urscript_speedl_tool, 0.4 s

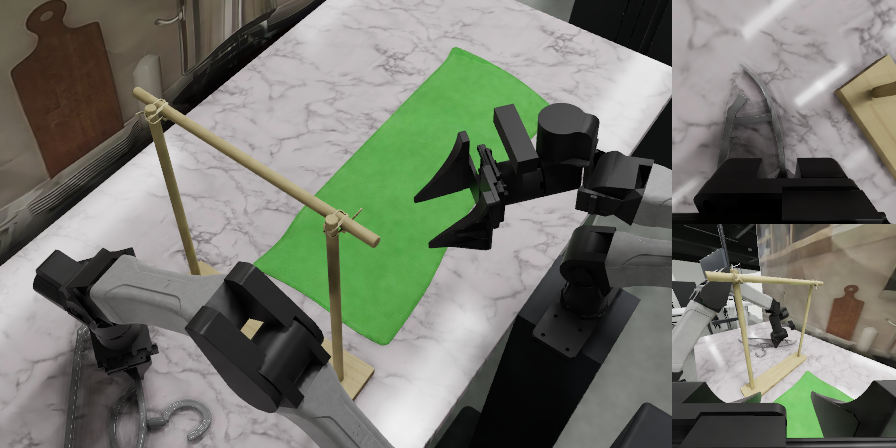R 127 822 633, -97 12 -19, -19 -1 98, 74. L -285 1008 497, -8 97 23, 95 0 33, 8. Camera 1021, 0 80 61, 100 0 0

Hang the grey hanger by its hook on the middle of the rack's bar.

speedl(in_tool([0.000, 0.000, 0.000, 0.00, 0.00, 0.00]), a=5) # right
rq_move(1) # right
speedl(in_tool([0.032, 0.002, -0.138, -0.01, 0.13, -0.26]), a=5) # left
rq_move(255) # left
